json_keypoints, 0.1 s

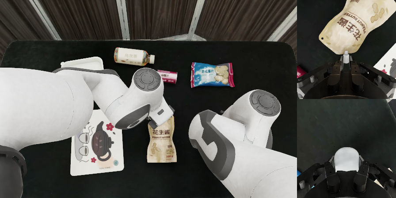R 329 -261 99, 0 0 -100, -82 57 0, 59. L 401 -2 68, 3 -2 -100, -69 73 -3, 15. Camera 157 -9 857, 37 2 -93, 5 -100 0
{"right": {"points": [329.8, -261.1, 218.9, 362.0, -283.3, 98.7, 296.8, -238.5, 99.0]}, "left": {"points": [397.6, 0.3, 187.9, 388.7, 11.0, 67.4, 412.9, -14.6, 68.5]}}

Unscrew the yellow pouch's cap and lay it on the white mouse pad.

{"right": {"points": [325.4, -230.5, 210.8, 341.4, -241.6, 90.8, 309.2, -219.3, 90.9]}, "left": {"points": [393.5, 30.8, 206.0, 392.7, 34.0, 85.6, 407.4, 20.4, 86.8]}}
